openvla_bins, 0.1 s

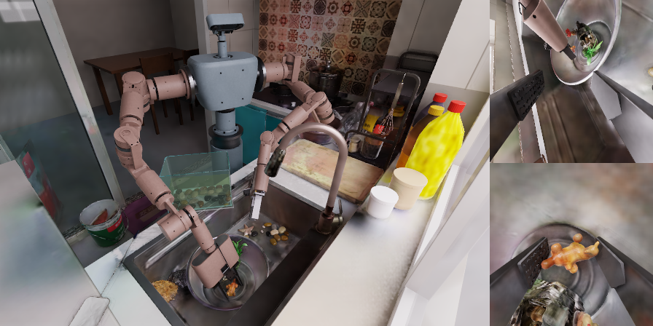R -42 438 867, 38 87 31, -65 49 -58, 59. L 34 200 944, -18 94 -29, -11 27 96, 61. Camera 706, 0 -83 -56

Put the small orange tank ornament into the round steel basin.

128 128 128 128 128 128 167 128 128 128 128 128 128 189
